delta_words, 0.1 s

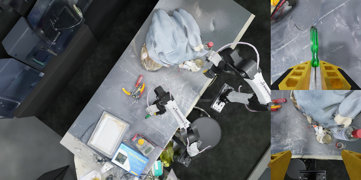R 431 1058 214, -38 90 23, 55 2 83, 94. L 136 1301 -73, -33 83 -45, -48 26 84, 15. Camera 1356, 0 100 6, 100 0 0

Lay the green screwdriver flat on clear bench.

R right 0 L right 24 down 6 near 29 tipnear 1 ccw 12 tipleft 10 close 15
